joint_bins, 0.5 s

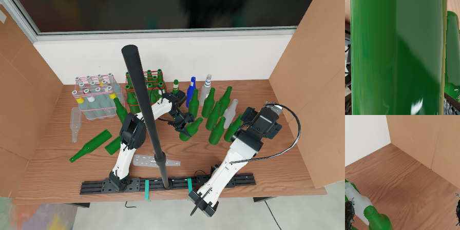R joints -45 43 73 -53 -2 0, 168 -410 405, 67 -64 -38, -69 -72 0, 91. L joints -42 125 110 -69 51 -100, 246 -136 167, -46 -62 -63, 82 -57 -3, 66. Camera -200 -23 1008, 55 -1 -84, -4 -100 -1

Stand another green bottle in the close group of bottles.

128 128 128 128 128 128 251 122 150 138 157 145 120 69
